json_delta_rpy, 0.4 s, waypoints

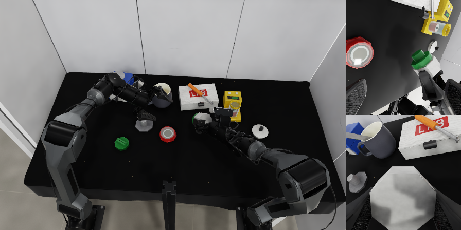R 328 -122 116, 73 45 -52, 24 -87 -43, 62. L 353 41 164, 3 -76 -65, 26 -62 74, 99. Camera -243 -19 961, 58 1 -81, 2 -100 0

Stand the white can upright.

{"right": {"position": {"x": -9.1, "y": 6.9, "z": 40.5}, "rotation": {"roll": 10.0, "pitch": -11.4, "yaw": 1.5}, "grip": 0.52}, "left": {"position": {"x": -27.4, "y": -50.1, "z": 20.7}, "rotation": {"roll": -11.1, "pitch": 8.9, "yaw": 0.5}, "grip": 1.00}}
